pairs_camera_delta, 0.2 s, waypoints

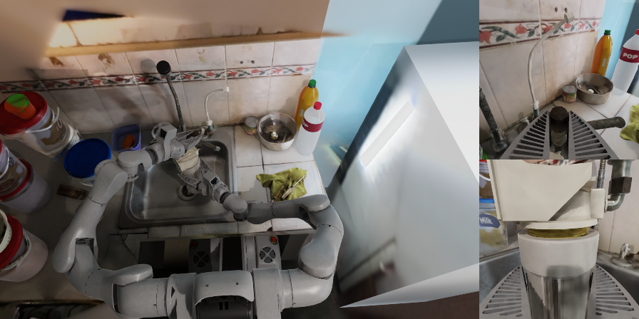R -231 39 1353, -70 -50 52, 70 -61 36, 109. L -181 -99 1202, 54 -36 76, 80 50 -33, 28. Camera 1230, -2 -52 -85

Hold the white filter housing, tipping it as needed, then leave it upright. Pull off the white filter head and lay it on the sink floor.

R: position x=+0 y=+0 z=+0 grip=-24 | L: position x=-1 y=-8 z=-11 rotation rx=+0.5 ry=+0.2 rz=-0.3 grip=-10
